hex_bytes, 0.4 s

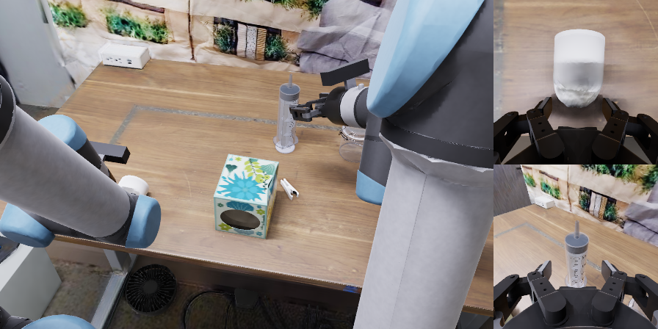R 133 524 718, -42 50 76, 87 -1 49, 72. L -285 681 540, 5 97 24, 98 1 -21, 70. Camera 713, 0 70 71, 100 1 0

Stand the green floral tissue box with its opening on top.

8008008008008008002827D47FB6CA8008008002C6
